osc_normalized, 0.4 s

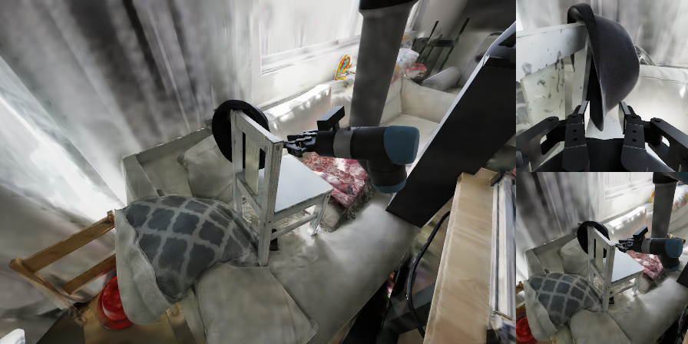R 396 410 492, 94 3 -34, 3 -100 -1, 35. Camera 123 820 822, 52 -51 -68, -74 -67 -6

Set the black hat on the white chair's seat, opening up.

[0.231, 0.036, -0.077, 0.021, 0.001, -0.225, 0.17]
